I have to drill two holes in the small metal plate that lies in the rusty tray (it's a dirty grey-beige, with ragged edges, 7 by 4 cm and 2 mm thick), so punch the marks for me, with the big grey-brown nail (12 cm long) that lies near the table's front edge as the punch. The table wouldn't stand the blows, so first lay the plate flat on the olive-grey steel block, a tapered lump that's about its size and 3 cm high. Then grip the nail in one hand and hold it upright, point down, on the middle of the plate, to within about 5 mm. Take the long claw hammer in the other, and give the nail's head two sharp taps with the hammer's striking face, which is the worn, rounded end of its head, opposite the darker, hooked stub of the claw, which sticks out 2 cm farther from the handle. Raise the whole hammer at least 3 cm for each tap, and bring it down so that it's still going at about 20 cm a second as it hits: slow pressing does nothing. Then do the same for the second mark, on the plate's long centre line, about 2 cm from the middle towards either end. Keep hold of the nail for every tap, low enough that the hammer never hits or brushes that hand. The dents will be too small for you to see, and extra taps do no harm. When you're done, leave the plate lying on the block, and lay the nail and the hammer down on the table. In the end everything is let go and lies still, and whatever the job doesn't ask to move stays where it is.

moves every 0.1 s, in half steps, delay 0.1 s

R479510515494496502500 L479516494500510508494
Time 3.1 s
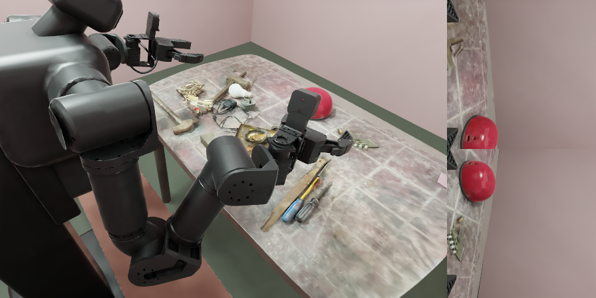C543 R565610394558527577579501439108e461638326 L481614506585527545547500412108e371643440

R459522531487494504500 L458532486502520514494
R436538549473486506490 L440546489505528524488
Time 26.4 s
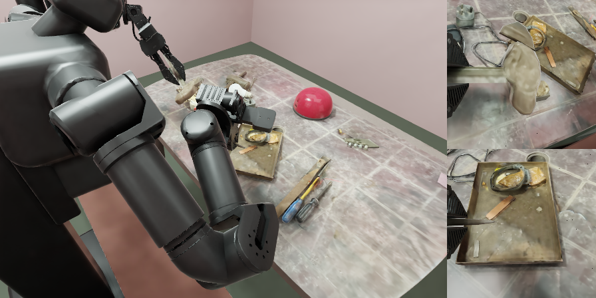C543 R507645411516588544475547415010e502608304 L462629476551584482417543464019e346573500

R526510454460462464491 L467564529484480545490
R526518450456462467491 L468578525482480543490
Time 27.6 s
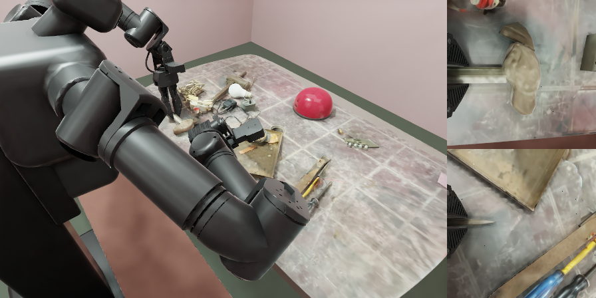C543 R516670388537593510525500403010e512590303 L451670481514594468420492441019e377556509

R497502503500500500526 L497504505501500502526
R499498502500500500522 L495504506501500502523
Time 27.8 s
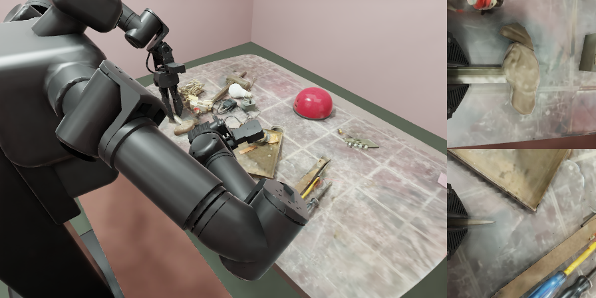C543 R515671388537593509525500403020e511591303 L451671481515593467420492441028e377556509

R499498502500498500509 L494506506501500502510
L494506506
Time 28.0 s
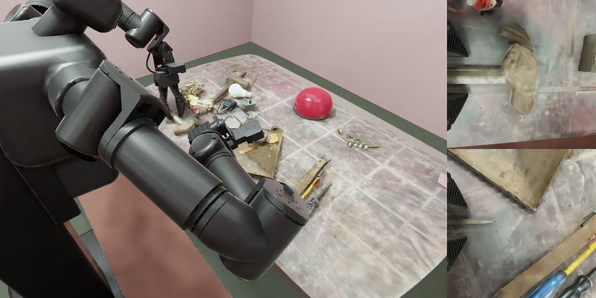C543 R515671388537593509525500403033e511591303 L452671481515593467420492441042e377556509

L493506504
L492504502
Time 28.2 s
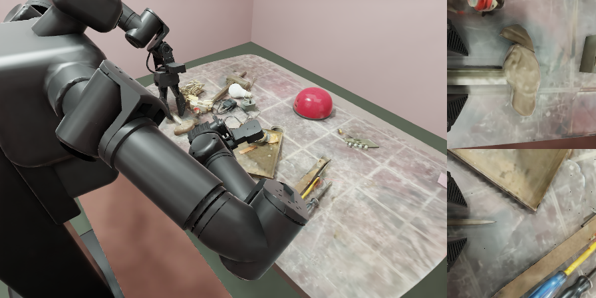C543 R515671388537593509525500403035e512591303 L451671481515593468420492441044e377556509

L494504502
R494476500501500502506 L495480506500500500506
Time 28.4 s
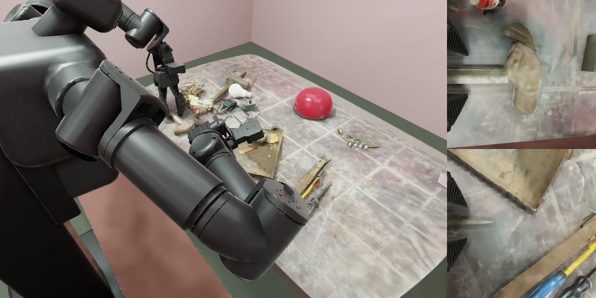C543 R515671388537593509525500403035e512591303 L451671481514594468420492441045e377556509

R489456497501500502506 L497456509500500500506
R489430497501500498513 L498430515502500499513
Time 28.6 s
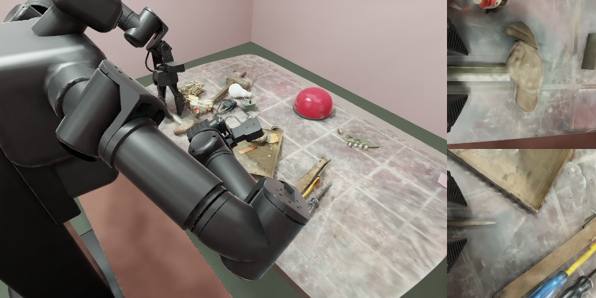C543 R514668388535593509525500403038e512590303 L450669482514593467420491441047e375556509

R484416496499500498511 L495416518502500499511
R487426500502500499508 L499426517501500498508
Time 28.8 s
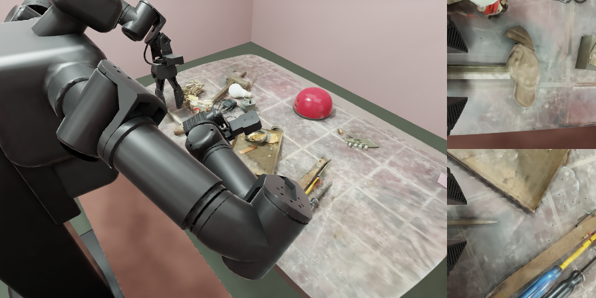C543 R512661387536593509525499403044e512588302 L449662483513594467420491441054e371554508

R492442502 L500444515
R498470499 L500472506
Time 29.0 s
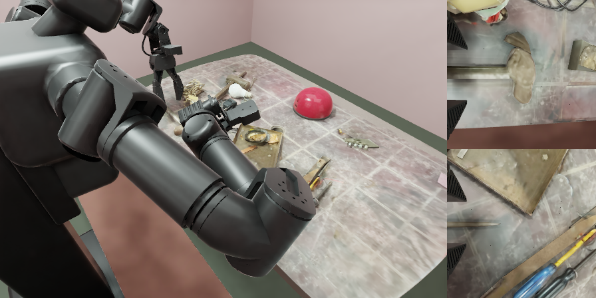C543 R511656387535593510525500403048e513586302 L449656484514594467420491441058e368552507

R504486501 L501492502
R504498499
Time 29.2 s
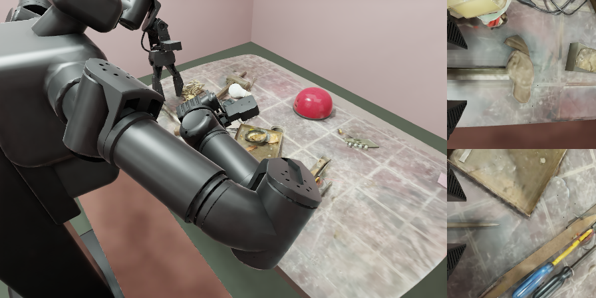C543 R510652387536593510525501403049e515582303 L449652485514594468420492441059e366552506

hold
hold
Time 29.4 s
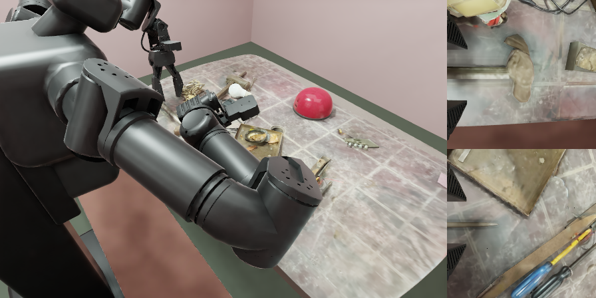C543 R510652387536593510526500403049e515581303 L449652485514594468420492441059e366552506

hold
hold
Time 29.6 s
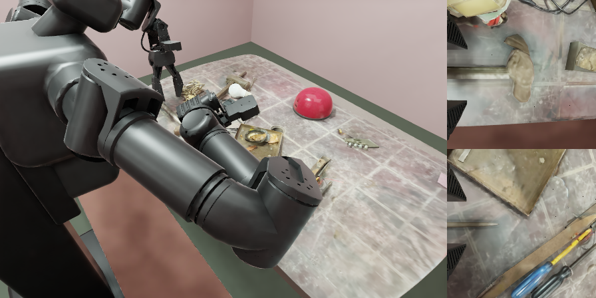C543 R510652387536593510525500403049e515581303 L449652485514594468420492441059e366552506

hold
hold
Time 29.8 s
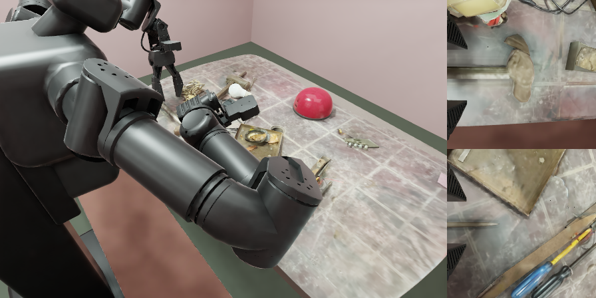C543 R510652387536593510525500403049e515581303 L449652485514594468420492441059e366552506

hold
hold
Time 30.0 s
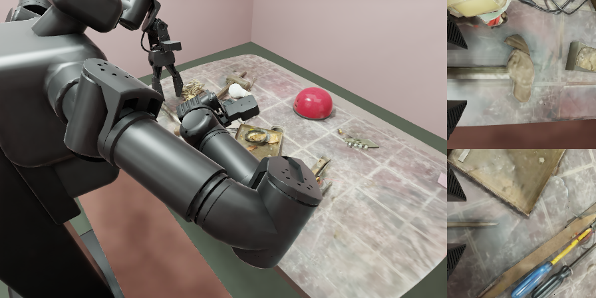C543 R511652387536593510525500403049e515581303 L449652485514594468420492441059e366552506

hold
hold
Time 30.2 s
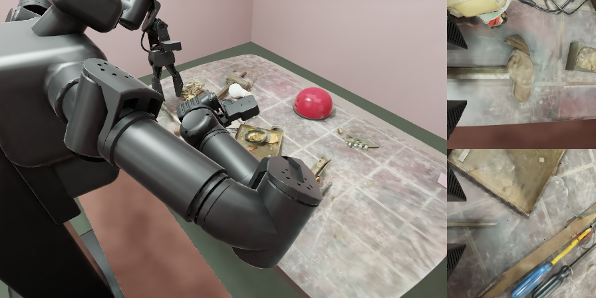C543 R511652387536593510525500403049e515581303 L449652485514594468420492441059e366552506

hold
hold
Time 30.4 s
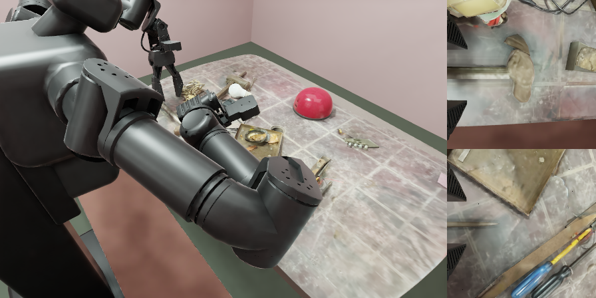C543 R511652387536593510525500403049e515581303 L449652485514594468420492441059e366552506

hold
hold
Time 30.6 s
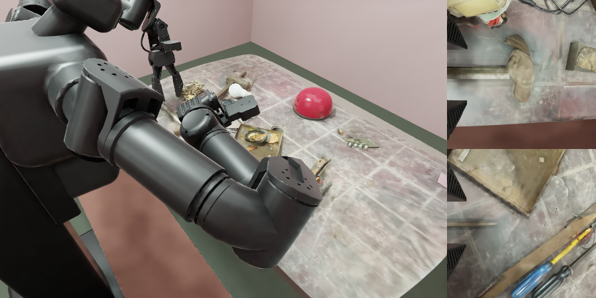C543 R511652387536593510525500403049e515581303 L449652485514594468420492441059e366552506

done
